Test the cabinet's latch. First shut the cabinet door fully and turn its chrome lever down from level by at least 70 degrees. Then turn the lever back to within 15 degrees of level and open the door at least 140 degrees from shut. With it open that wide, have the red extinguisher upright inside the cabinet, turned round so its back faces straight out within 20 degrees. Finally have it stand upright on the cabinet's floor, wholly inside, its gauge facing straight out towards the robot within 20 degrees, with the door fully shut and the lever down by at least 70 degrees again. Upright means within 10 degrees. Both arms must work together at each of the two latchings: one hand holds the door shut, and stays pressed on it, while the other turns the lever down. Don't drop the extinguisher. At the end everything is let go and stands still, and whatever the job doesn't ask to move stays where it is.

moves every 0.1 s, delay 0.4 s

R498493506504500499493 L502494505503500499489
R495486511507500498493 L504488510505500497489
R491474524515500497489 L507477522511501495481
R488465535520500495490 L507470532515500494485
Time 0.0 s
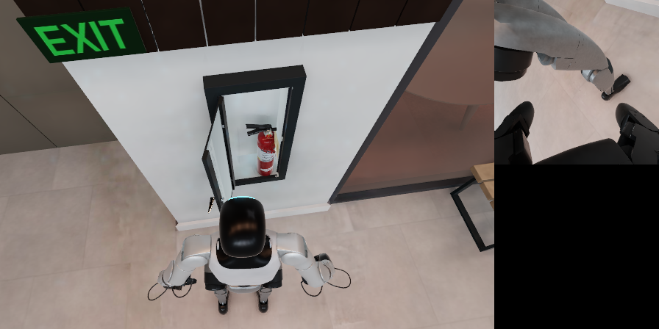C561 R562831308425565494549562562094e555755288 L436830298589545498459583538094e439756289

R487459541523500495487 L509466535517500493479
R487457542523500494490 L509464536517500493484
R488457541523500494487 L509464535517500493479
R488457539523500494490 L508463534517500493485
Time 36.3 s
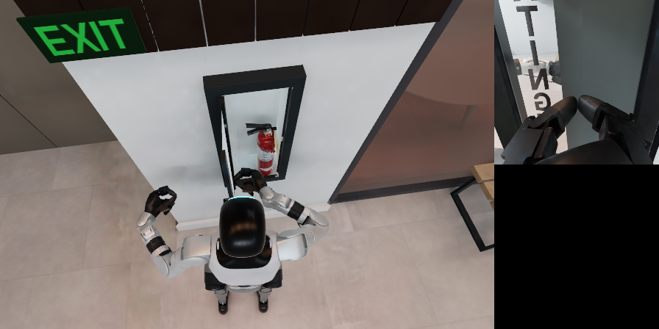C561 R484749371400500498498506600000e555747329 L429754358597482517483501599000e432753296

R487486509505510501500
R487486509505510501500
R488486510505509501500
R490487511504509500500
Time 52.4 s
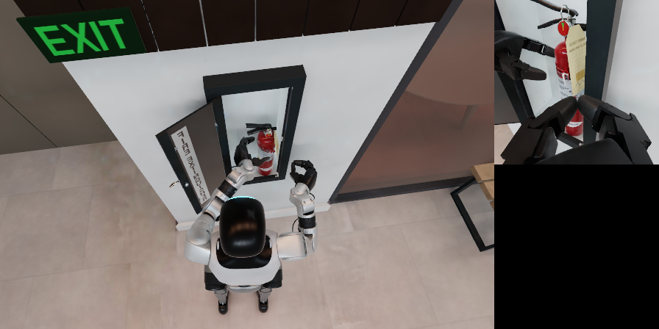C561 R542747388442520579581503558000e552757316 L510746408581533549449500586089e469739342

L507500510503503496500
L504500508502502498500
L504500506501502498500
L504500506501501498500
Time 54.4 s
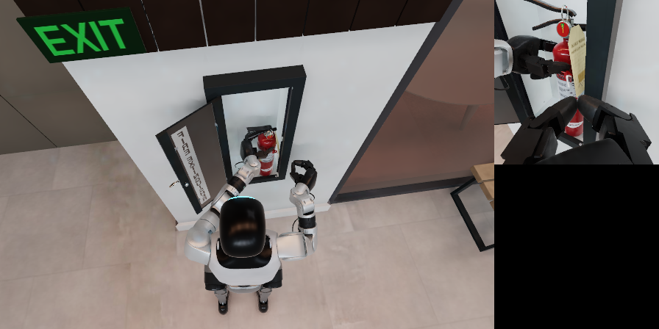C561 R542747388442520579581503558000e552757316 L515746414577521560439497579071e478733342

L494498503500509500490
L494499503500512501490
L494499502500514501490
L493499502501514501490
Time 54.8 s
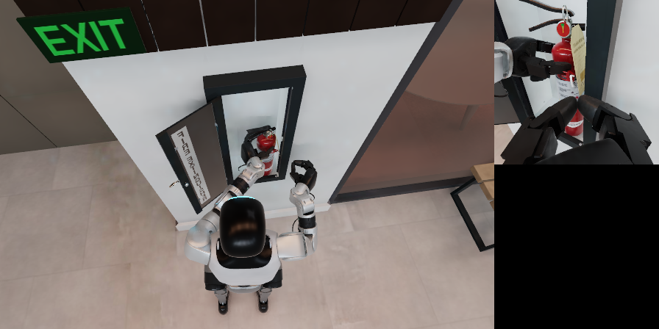C561 R542747388442520579581503558000e552757316 L514746415575520564435498576071e478733342

L492499503501514501490
L492500504501514501490
L492500504500511501490
L493500504500509501490
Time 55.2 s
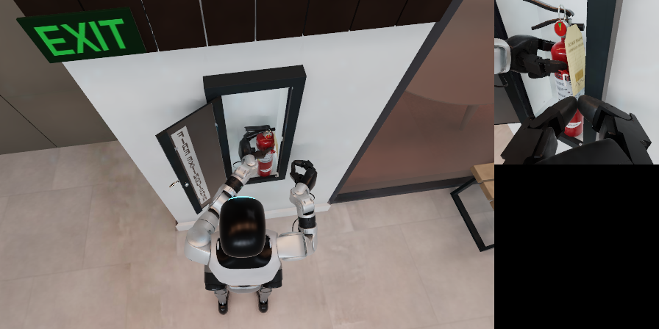C561 R542747388442520579581503558000e552757316 L513746415586521546453499588071e473734344

L493500503500501501490
L493500502501494501490
L493499501501487500490
L492499502501482500490
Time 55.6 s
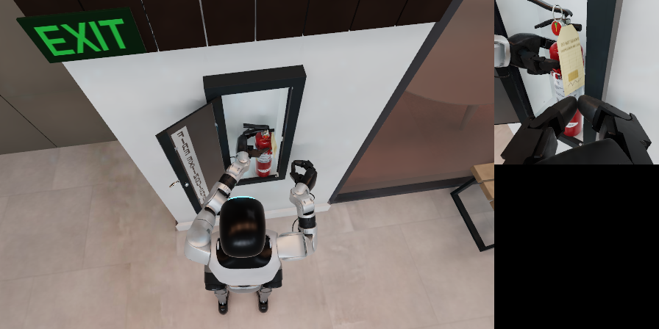C561 R542747388442520579581503558000e552757316 L512746415592521534466499594071e470733344

L490499502500480500490
L490499502500480499490
L490498502500480499490
L491498501500480499490
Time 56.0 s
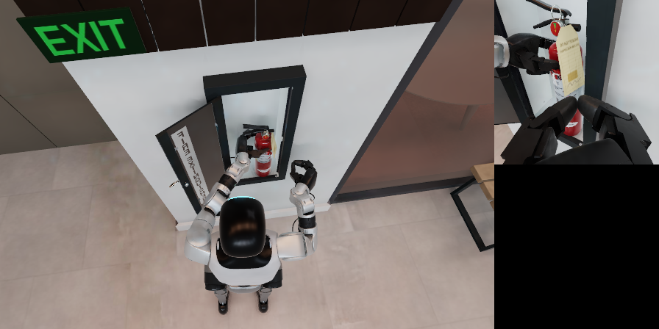C561 R542747388442520579581503558000e552757316 L512746415588521542457497590071e471735344

L491498501501481499490
L492498501501481499490
L493498501501484499490
L494498501501486499490
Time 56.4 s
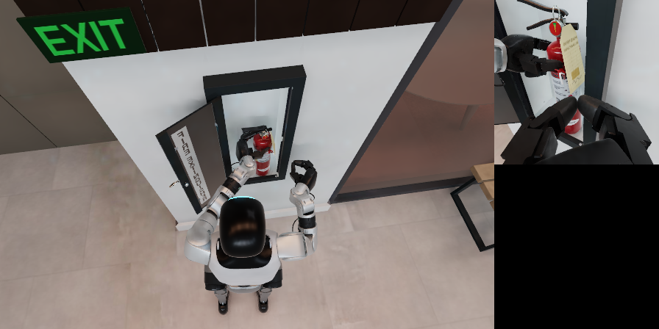C561 R542747388442520579581503558000e552757316 L510746414577521561439497579071e474736342

L494498502501494499490
L494498502501501500490
L494498502501507500490
L495499501501509501490
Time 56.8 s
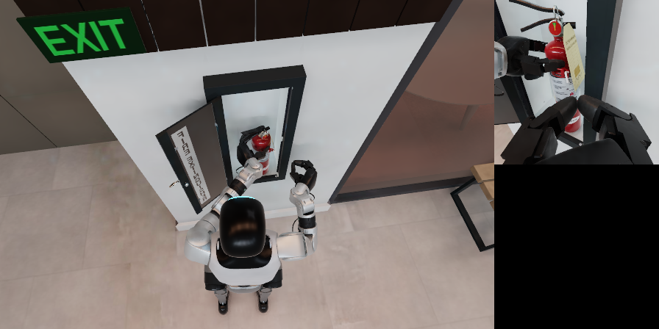C561 R542747388442520579581503558000e552757316 L509745414565521573425498566071e477736341

L495499501501509501490
L495499501501506501490
L494499502501505501490
L494499502500505501490
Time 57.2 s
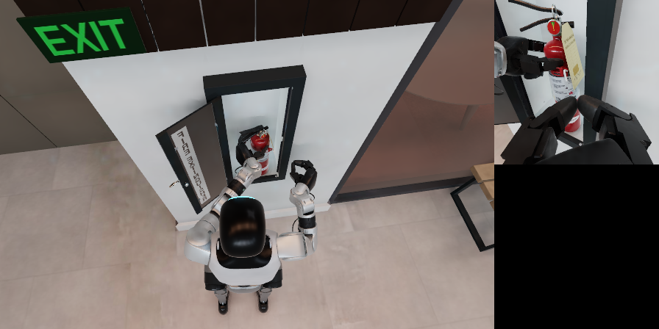C561 R542747388442520579581503558000e552757316 L508745414570520569430499571071e475737341

L494499502500500501490
L493499502501494501490
L493499502501488501490
L492499502501484500490
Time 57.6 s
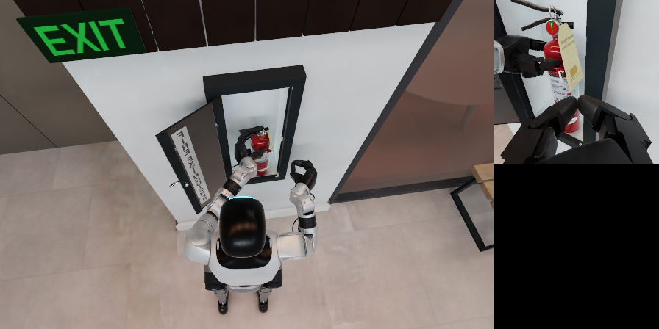C561 R542747388442520579581503558000e552757316 L508745414576520561438498578071e473738342

L492499502501488500490
L492498502501487500490
L492498501501486500490
L491498501501485501490
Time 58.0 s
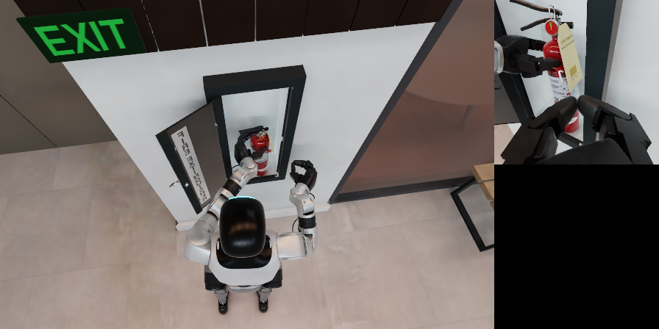C561 R542747388442520579581503558000e552757316 L508745414569520569430498571071e474738341

L492498501502487500490
L494498502502492501526
L494498502502495501526
L495498502501497501519
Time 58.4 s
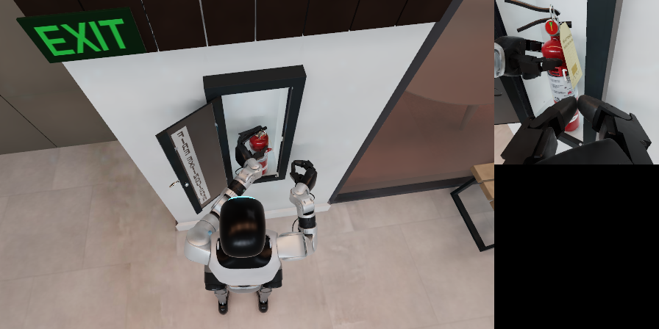C561 R542747388442520579581503558000e552757316 L507745413560520578421498561071e477736341

L498500500500499501513
L499500500500499501509
L499500500500499500507
L499501500500499501506
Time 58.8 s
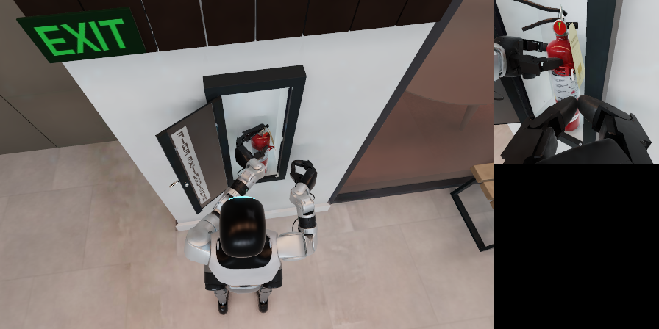C561 R542747388442520579581503558000e552757316 L506745414555519581418497557084e479736341

L500500500500500500505
L500500500500500500505
L501500500500500500505
hold
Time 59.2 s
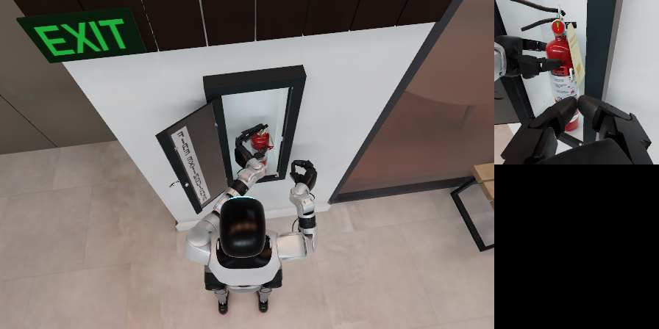C561 R542747388442520579581503558000e552757316 L505745414554520582417497556088e479735341

hold
hold
hold
L504502501500507500500
L508505501500514500500
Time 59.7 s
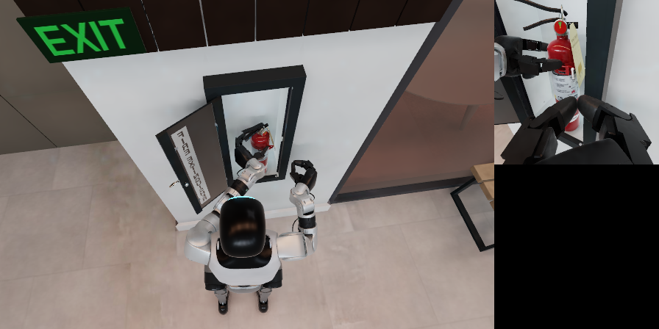C561 R542747388442520579581503558000e552757316 L505745414554520582417497556089e478735341

L510505502500519500500
L509505502499520501500
L507504503499520501500
L506504502498520501500
L505504502498520500500
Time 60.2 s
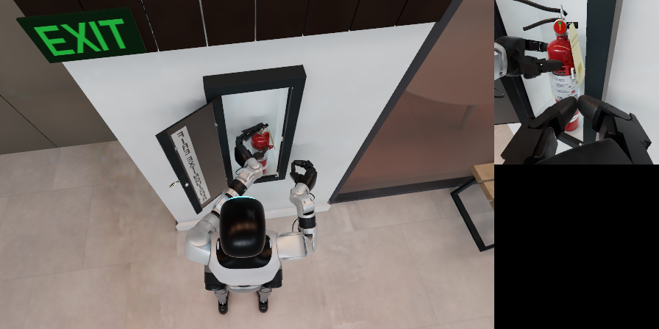C561 R542747388442520579581503558000e552757316 L507746415566519573427497568089e476736342

L504503501498520500500
L503503501498520500500
L502502501499520500500
L501501501499512499460
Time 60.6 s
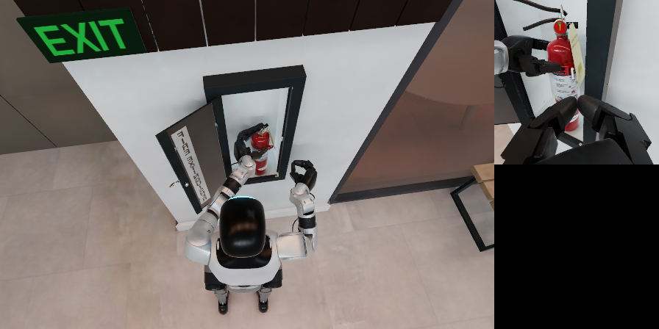C561 R542747388442520579581503558000e552757316 L508746416580520557443496582089e472735343

L499502500499505499460
L499500500500501500470
L500499500500501500482
L500500500500501500482
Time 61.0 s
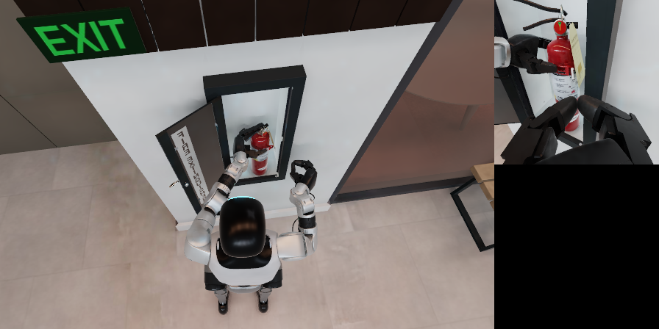C561 R542747388442520579581503558000e552757316 L509747417590521538462497592083e470733345

L500500500500501499481
L500499496501500500490
L500499493503499500490
L502498493
